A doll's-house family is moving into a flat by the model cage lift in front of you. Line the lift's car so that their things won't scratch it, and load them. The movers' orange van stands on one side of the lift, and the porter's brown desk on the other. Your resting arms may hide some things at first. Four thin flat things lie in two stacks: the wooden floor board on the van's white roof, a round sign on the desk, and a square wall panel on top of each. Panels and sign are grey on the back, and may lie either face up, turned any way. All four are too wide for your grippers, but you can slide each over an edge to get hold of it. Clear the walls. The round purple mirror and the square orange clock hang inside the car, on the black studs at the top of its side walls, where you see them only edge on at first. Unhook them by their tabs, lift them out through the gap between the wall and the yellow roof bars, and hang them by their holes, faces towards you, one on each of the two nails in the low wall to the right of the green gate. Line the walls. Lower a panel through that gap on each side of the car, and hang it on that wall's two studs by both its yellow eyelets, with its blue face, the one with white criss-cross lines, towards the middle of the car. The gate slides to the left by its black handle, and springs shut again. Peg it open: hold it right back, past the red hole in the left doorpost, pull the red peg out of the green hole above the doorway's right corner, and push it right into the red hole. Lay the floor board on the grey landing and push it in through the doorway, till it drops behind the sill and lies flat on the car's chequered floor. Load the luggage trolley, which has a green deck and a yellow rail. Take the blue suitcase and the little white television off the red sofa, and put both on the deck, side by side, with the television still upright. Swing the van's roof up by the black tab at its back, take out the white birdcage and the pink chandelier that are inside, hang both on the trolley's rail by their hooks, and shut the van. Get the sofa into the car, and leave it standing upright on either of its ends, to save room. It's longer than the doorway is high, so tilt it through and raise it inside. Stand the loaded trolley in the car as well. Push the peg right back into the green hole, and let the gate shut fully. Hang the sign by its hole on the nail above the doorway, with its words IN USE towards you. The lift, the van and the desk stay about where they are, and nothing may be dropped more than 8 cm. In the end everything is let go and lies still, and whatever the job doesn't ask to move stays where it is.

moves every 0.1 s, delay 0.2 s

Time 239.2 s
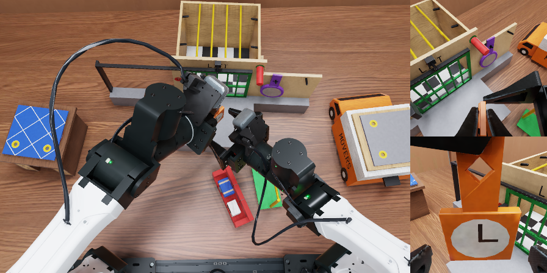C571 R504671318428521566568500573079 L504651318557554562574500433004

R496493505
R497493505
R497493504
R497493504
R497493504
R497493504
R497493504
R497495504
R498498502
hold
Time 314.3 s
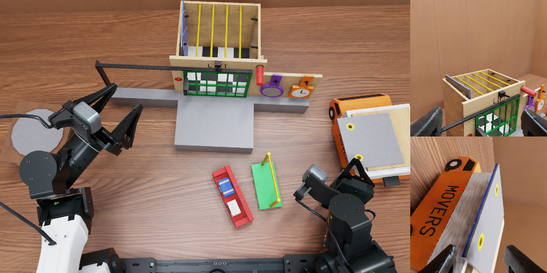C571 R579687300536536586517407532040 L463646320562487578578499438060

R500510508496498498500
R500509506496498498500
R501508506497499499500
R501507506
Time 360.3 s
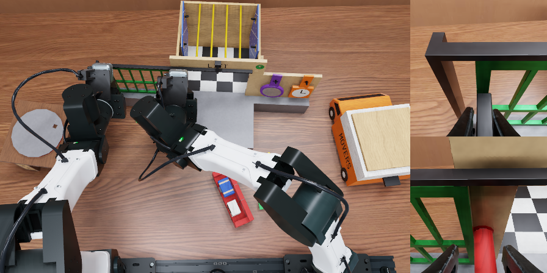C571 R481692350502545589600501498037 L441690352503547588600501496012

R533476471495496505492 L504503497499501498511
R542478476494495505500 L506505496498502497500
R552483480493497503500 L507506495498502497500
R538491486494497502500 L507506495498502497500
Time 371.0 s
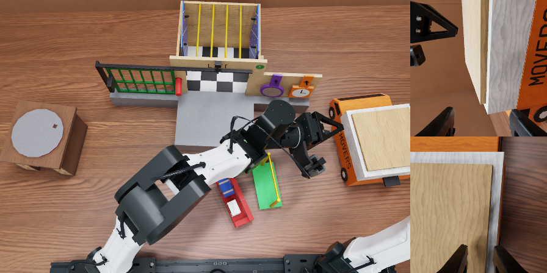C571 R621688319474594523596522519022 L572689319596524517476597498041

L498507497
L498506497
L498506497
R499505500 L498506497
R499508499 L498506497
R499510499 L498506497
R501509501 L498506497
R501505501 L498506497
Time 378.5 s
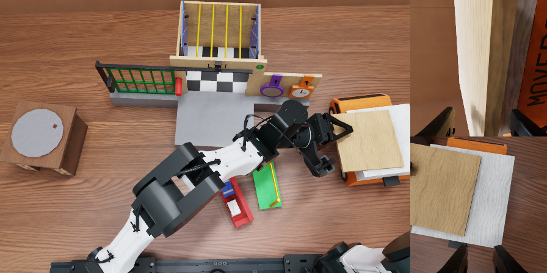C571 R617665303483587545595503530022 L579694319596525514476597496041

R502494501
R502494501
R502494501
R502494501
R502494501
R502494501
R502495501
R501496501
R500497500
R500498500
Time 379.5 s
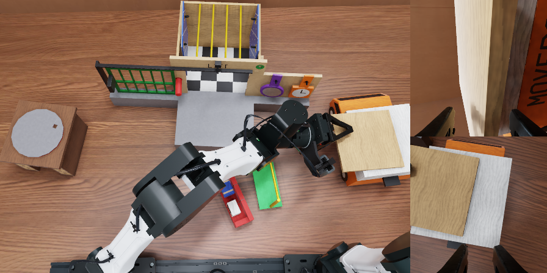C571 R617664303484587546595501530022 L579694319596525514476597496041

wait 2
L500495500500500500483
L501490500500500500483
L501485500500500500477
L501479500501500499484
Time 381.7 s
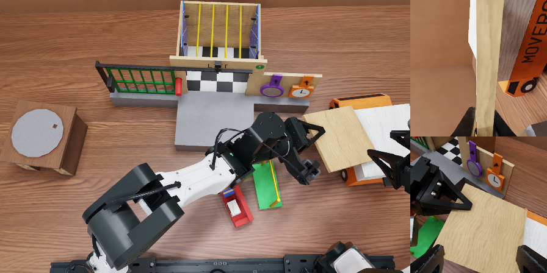C571 R579657302449559562578502562059 L560684316589528535475596486008

R459500502509488511500 L452487492501481496494
R458500500508489513500 L452488492501481495494
R459501499506490514500 L452489492501481495494
R460501498504491515500 L451491492500481496494
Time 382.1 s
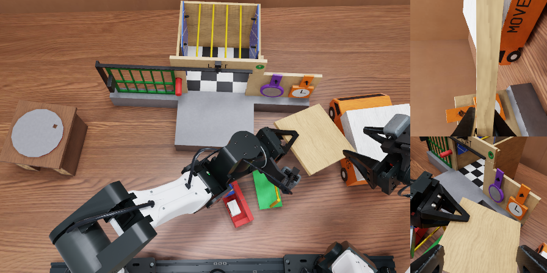C571 R566655303437547562569495573059 L546684314581528551478596481008

R461502497501491516500 L451491492500481496494
R473505496496494515500 L451490493501481495494
R485508496491498513500 L451492493501481495493
R494509499491500509500 L451494492501481496493
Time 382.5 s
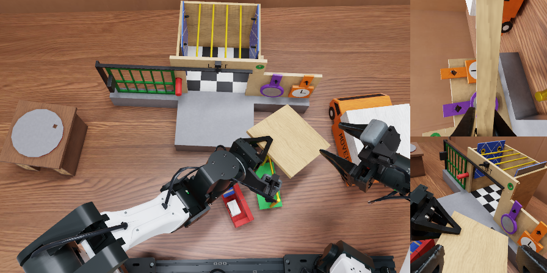C571 R555653303428535560560487579059 L532685311571529564482596476008

R496510500492499507500 L451494492501481496494
R496510500493499506500 L450495492500481496493
R496510500494499505500 L449498492500481496494
R496511500494499504500 L448501492500479497493
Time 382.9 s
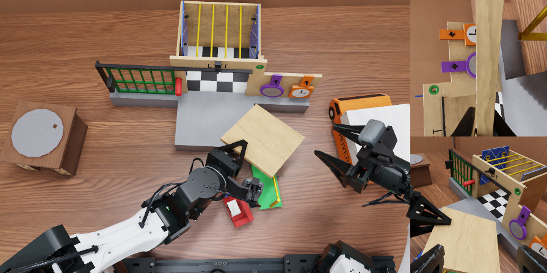C571 R553653303426532559560492580059 L520685309560528575488596474008

R497511500494499504500 L448502493500476498494
R497511500494499504500 L460501495500481498493
R497511500494499504500 L468501500502479498494
R497511500495499504500 L474503502502477500493
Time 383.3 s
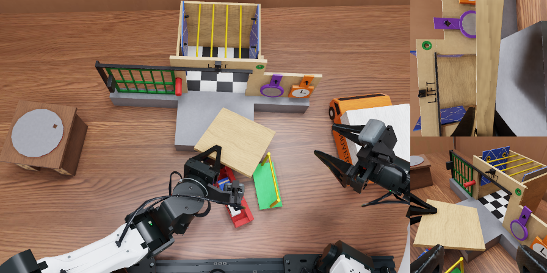C571 R553652303426532559560493580059 L504686307542530586493595470008

R497511500495499504500 L481508506501474503493
R497511500494499504500 L488508511501472505493
R497511500494499504500 L495503522504473503493
R497511500495499504500 L497500526506477500493
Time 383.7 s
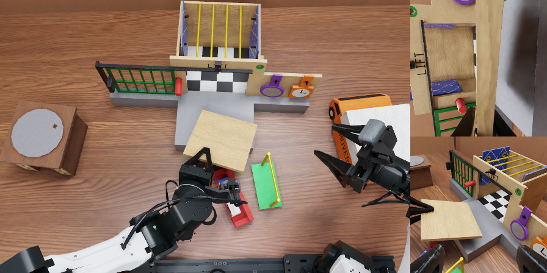C571 R553652303425532559560494580059 L499691307523533592494595468008

R497511500495499504500 L494499521505483499493
R497511500494499504500 L494498518504489498494
R497511500494499503500 L494496518504492496494
R497511500495499503500 L495498518504495497493
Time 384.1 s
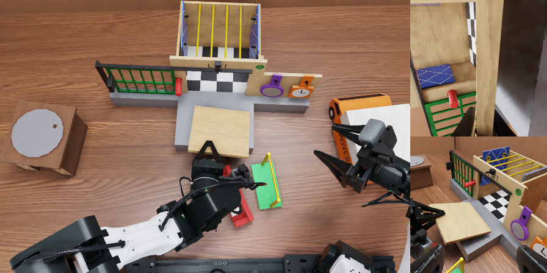C571 R553652303425531559560494580059 L500695313504532595494595468008

R497511500495499503500 L496499514503497498493
R498511500494499503500 L497498510
R498511500495499503500 L499497509
R498511500495499503500 L500496510
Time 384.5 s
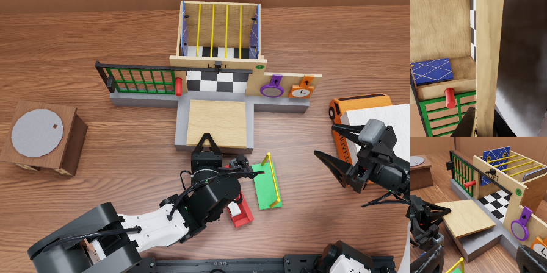C571 R553652303425531559560494580059 L499697318500530595498595470008

R498511500495499503500 L501496511
R498511500495499503500 L501496510
R498511501495499503500 L501495509
R498511501495499503500 L500494506
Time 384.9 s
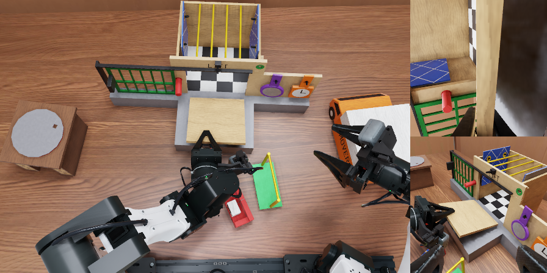C571 R553652302425532559560494580059 L499699321499530595498595470008

R498511500495499503500 L500493504
R498511500495499503500 L500493503
R498511501495499503500 L500492503
R498511500495499503500 L499492503
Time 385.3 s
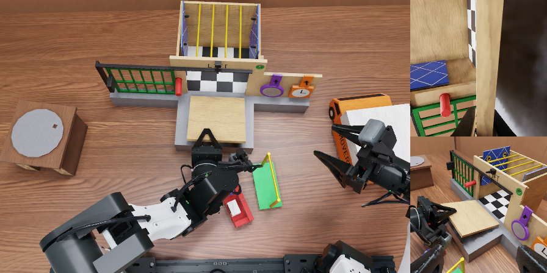C571 R553652302425532559560494580059 L499699322500530595498595470008

R498511500495499503500 L499492503
R498511501495499503500 L499492503
R498511500495499503500 L499492503
R498511500495499503500 L500492503
R498511501495499503500 L499492503
R498511501495499503500 L500493502
R498511500495499503500 L500493502
R498511500495499503500 L500494502
R498511500495499503500 L500493502
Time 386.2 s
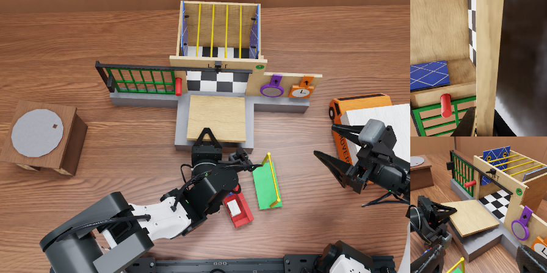C571 R553652302425532559560494580059 L499699322500530595498595470008

R498511501495499503500 L500494502
R498511501495499503500 L500494501
R498509500496499503500 L500494501
R498509500496499503500 L500494501
R498509500496499503500 L499494502
R498508500496499502500 L500494501
R498508500496499502500 L499494501
R498508500496499502500 L499495501
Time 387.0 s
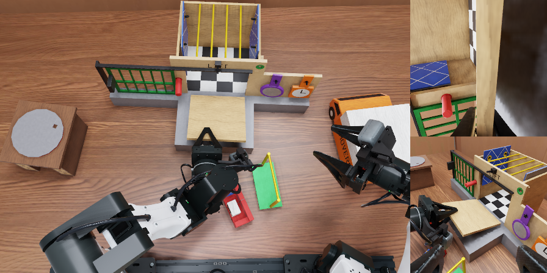C571 R552653302425532558560495580059 L499699322500530595498595470008

R498508500496499502500 L500495501
R498508500496499502500 L499495501
R499507500497500502500 L500495501
R499505500 L499495501
R500502500 L499495501
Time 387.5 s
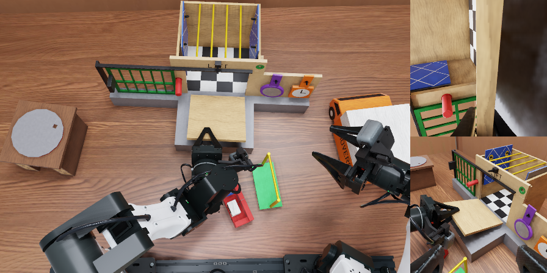C571 R552654302424532557559496580059 L499699322500530595498595470008

L499495501
L499495501
L499495501
L499495501
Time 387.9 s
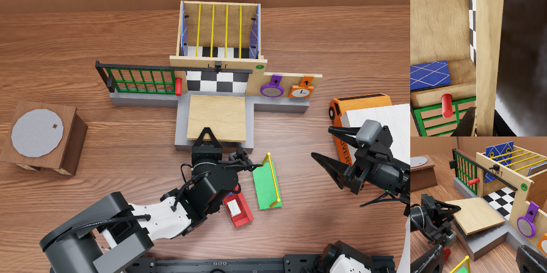C571 R552655302424532557559499580059 L499699322500530596498596470008

L500496500
L500496500
L500496500
L500497507
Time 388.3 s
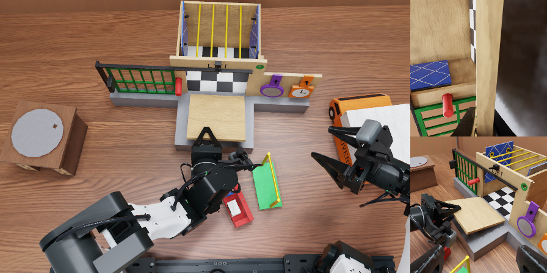C571 R552655302424532557559499580059 L499699323500529596498596471008

L499498513
L500501518
L501507518500501500494
L502512513
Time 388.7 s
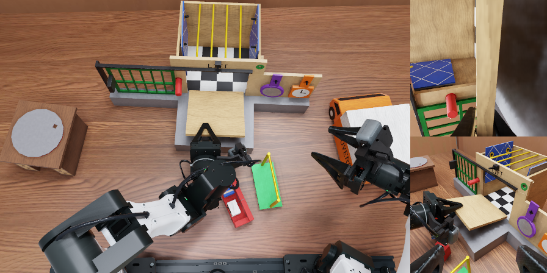C571 R552655302424532557560500580059 L498697325499528596500596472008

L503513509
L504514506499502502494
L503514505
L502511503499502502540
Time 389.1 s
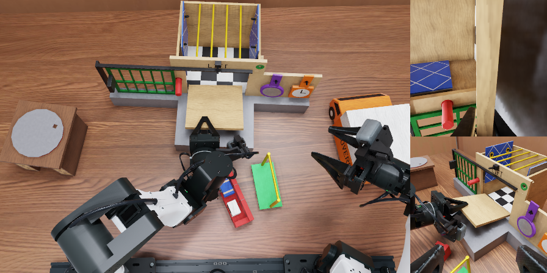C571 R552655302424532557560500580059 L498699330499527596501596473008

L501508501499501502540
L502505500499501501532
L502506500498501501508
L501506500
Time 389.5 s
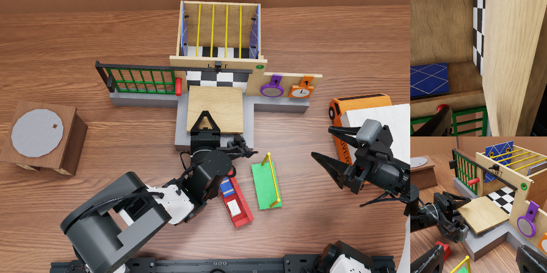C571 R552655302424532557560500580059 L498701331499526596501596474048

L501507499
L501507499
L501507499
L501507499
L501508499
L501508499
L500507499
L500507494
L500507489
L500507485
L497507482
L496507480
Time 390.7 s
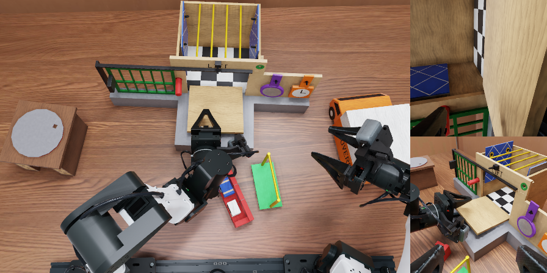C571 R552655302424532557560500580059 L499701331500526596501596474054

L495505481
L495502483
L494501483
L493501483
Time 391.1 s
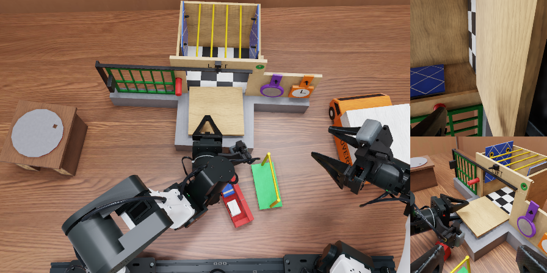C571 R552655302424532557560500580059 L500702328500527596499596473054

L493501483
L494501486
L494502489
L493502491
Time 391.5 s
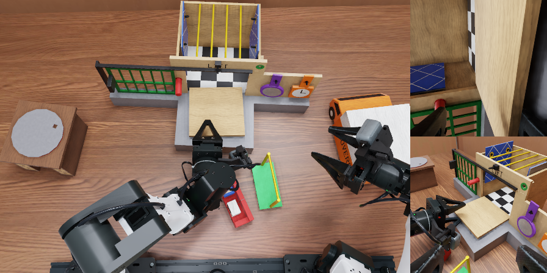C571 R552655302424532557560500580059 L500702325500527596499596473054

L493502491
L494502492
L494502492
L494502492
L494502492
L494502492
L494502492
L495501494
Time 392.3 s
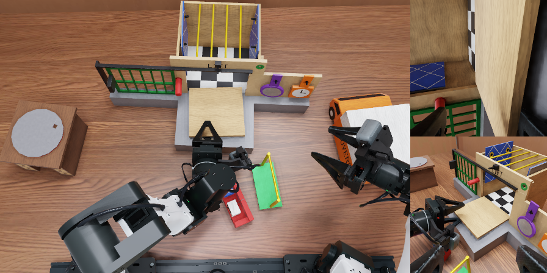C571 R552655302424532557560500580059 L499702324500527596500596473054

L497500496
L499501498
L499502498
L499503498
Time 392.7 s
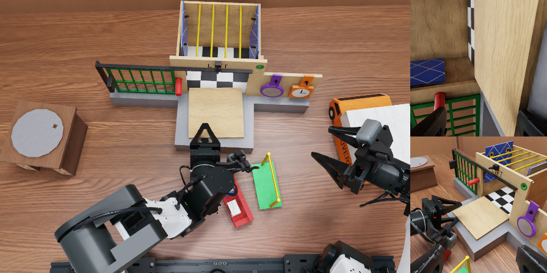C571 R552655302424532557560500580059 L498702323499527596500596473054

L499503498
L500502498
L500502499
L500502499
L500502499
L500502499
L500502499
L500502499
L500502499
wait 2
R493500508499501498510 L501488495
R487500516499502496510 L500474491
R478502520493506495505 L498463491499501493507
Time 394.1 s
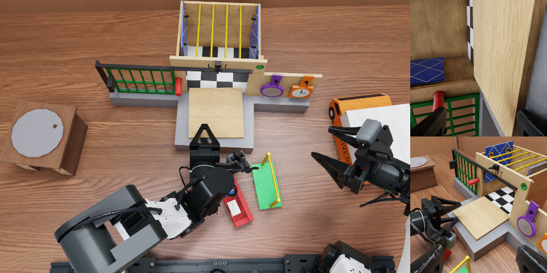C571 R552655303424532557559497581062 L498702322499528596499596472054

R475506525487511495500 L494461494499501487507
R483509524485514496500 L496470498499502486500
R485518524485520497500 L496479500496504483500
R483521526489523496500 L491488502492505481500
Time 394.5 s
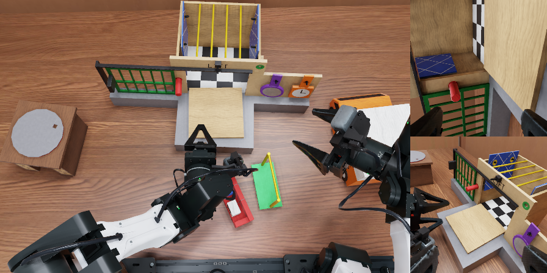C571 R543653309425535556555489582068 L496693318501531595501595469060

R489521520490521497500 L493491502493505483500
R493525517491525498500 L494493501493506481500
R491529516493527498500 L493498500490508481500
R494524511494523499500 L494499500492507484500
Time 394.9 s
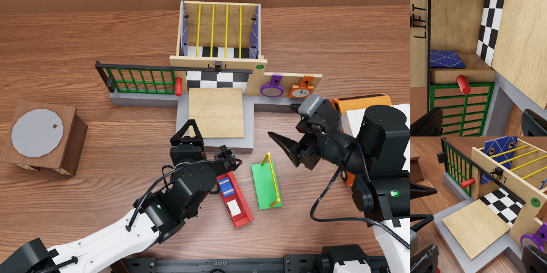C571 R534658315432542560564493577068 L492686318509535593516592464060

R497525510495526499500 L497496500492508482500
R494526510498528500500 L496499500490509481500
R496523508498524500500 L496500499491507484500
R499527510496527500500 L498497498492508483500
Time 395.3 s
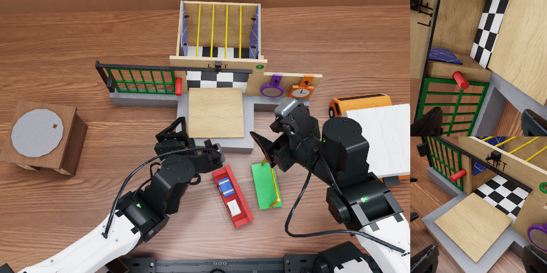C571 R526667316442546568574495567068 L487685318518540590530585456060

R496526511498529501500 L497498498491509482500
R496524508498526501500 L496498499492508484500
R498527508499528500500 L498497498491510483500
R495525509500529501500 L497498497490510482500
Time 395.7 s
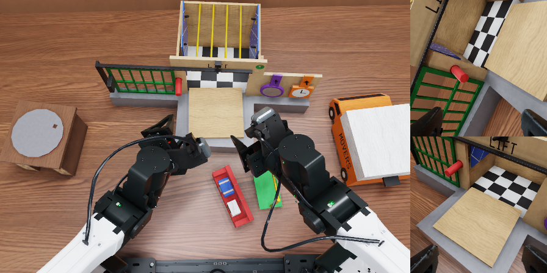C571 R519677316454549574584498554068 L483683319527543586542575449060

R495523507500526501500 L498495497492509483500
R496523507501528501500 L500491497493510482500
R492519508503529503500 L499490497492511481500
R491513508504526503500 L499490498493510482500
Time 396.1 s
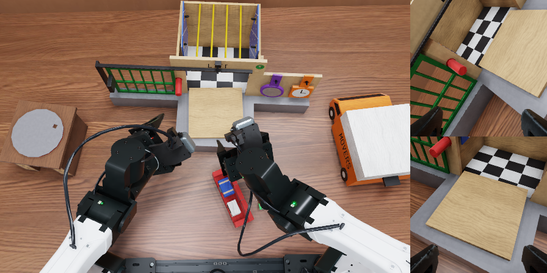C571 R513688316469553579593498538068 L479683318537545581551563441060

R487505512506526506500 L499485498494511480500
R484500513508525507500 L498482499494511479500
R487499511507521507500 L500482499495510482500
R494498509507517506500 L500480500495511480500
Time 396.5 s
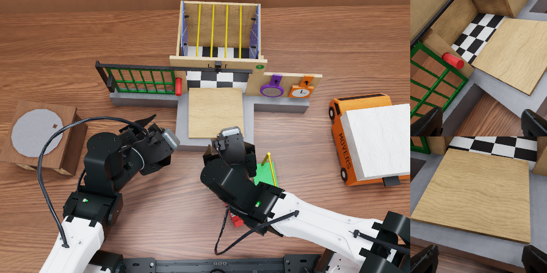C571 R509699316485557581598495521068 L475683318547545576558549435060

R497495510508513505500 L495480501493511478500
R497492509507509504500 L497483501495510483500
R496493508507506503500 L499482499496511483500
R496492508507505503500 L498481499496511483500
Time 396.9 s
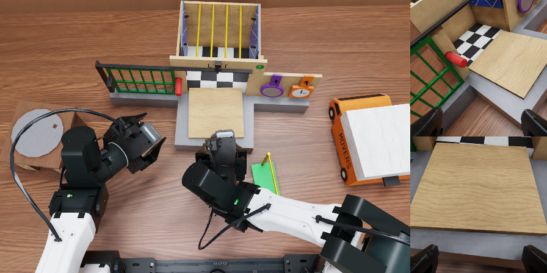C571 R507705317496556583600498506068 L470680318559540570564530429060

R497496508506504501500 L495482501495509484500
R499495506505504500500 L499484501498508488500
R501493505504504500500 L499484501499507489500
R501491505504504500500 L497485502499507489500
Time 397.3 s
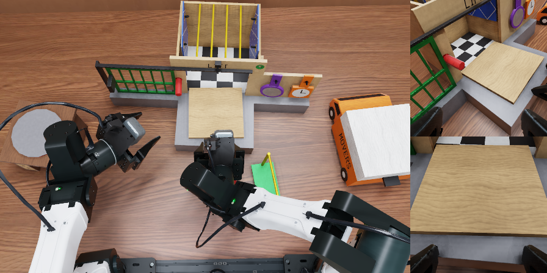C571 R505707318496554584600500505068 L468678317568535564564515424060

R501491505504504500500 L494485503498506489500
R501491505505504500500 L494484503498506489500
R501491505505504500500 L494485503499506489500
R501491505504504500500 L496486503500505492500
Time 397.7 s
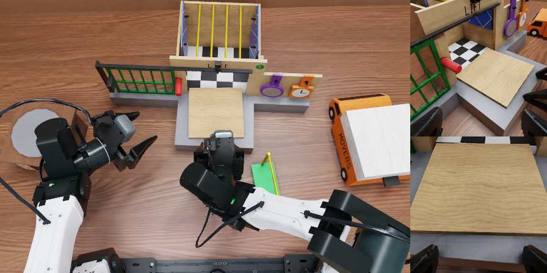C571 R505707318496554584600500505068 L467677317573531561563507422060

R501491505504504500500 L499488502501505494500
R501491505504504500500 L499488503502504497500
R501491505504504500500 L498490504502503497500
R501491505504504499500 L498491505503502498500
